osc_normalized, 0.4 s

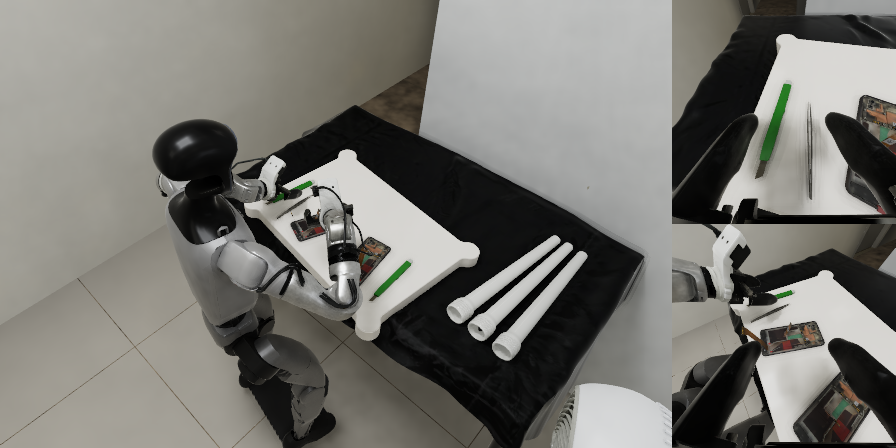R 278 11 176, 31 77 -55, 92 -38 -1, 70. L 292 214 98, 82 22 -53, 26 -97 0, 70. Camera -189 -674 1015, 40 55 -73, 81 -59 0

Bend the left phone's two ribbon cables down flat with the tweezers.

[0.000, 0.000, 0.000, 0.000, 0.000, 0.000, -1.00, -0.016, -0.084, -0.003, -0.014, 0.036, -0.072, -1.00]
